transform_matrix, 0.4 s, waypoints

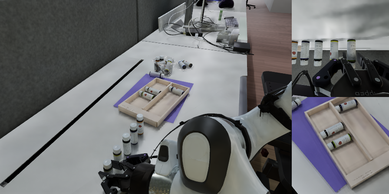R 574 436 48, 88 -21 -42, 23 97 0, 36. Camera 371 687 478, 31 -77 -55, -93 -37 0
matrix: -0.413 0.228 0.882 0.574 0.093 0.974 -0.208 0.436 -0.906 -0.004 -0.423 0.048; gripper: 0.036

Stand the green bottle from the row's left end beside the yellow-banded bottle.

matrix: -0.413 0.227 0.882 0.561 0.093 0.974 -0.207 0.439 -0.906 -0.004 -0.424 0.066
